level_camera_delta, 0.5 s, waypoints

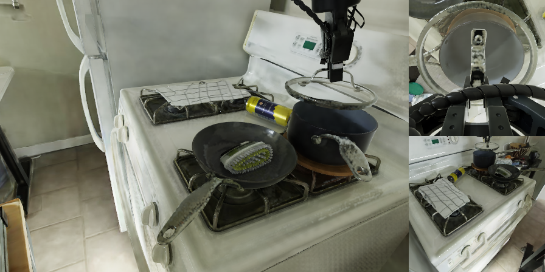R 257 133 460, 27 96 -8, 23 2 97, 16. Camera 354, 2 53 85, 100 -4 0

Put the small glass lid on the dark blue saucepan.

R529535503503494502484
